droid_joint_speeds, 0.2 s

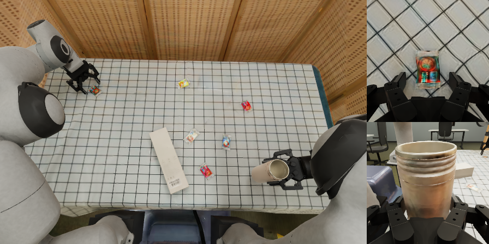R joints 6 22 -52 -141 41 77 137, 251 -316 149, -14 94 -30, 99 15 0, 63. L joints 22 51 -2 -80 -8 115 109, 630 448 20, -19 -24 -95, -78 63 0, 68. Camera 149 -17 863, 36 1 -93, 5 -100 1

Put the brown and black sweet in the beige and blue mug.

[0.00, 0.00, 0.00, 0.00, 0.00, 0.00, 0.00, 0.73, 0.00, 0.00, 0.00, 0.00, 0.00, 0.00, 0.00, 0.20]
